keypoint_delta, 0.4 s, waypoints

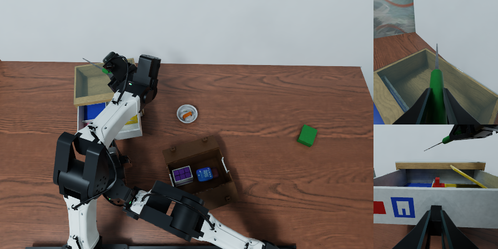R -259 770 326, -24 -10 97, 97 -1 24, 13. L -254 657 526, -75 31 59, 59 -10 80, 16. Camera 879, -1 89 46, 100 1 0

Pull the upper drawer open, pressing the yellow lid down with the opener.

R496500498494497497484496497 L499541496497522483515514509
